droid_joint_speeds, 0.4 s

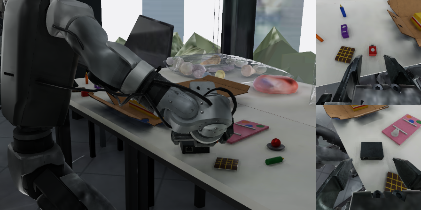R joints -2 -71 17 49 56 -38 86, 180 -320 39, 41 71 -57, 87 -50 0, 80. L joints 63 71 8 -25 -56 -21 0, 164 270 44, 82 -16 -55, -20 -98 -2, 43. Camera -313 -909 326, 54 80 -27, 83 -56 0

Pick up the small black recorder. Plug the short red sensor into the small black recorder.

[0.00, 0.00, 0.00, 0.00, 0.00, 0.00, 0.00, 0.08, 0.00, -0.01, -0.01, 0.01, 0.01, -0.01, -0.01, 0.51]
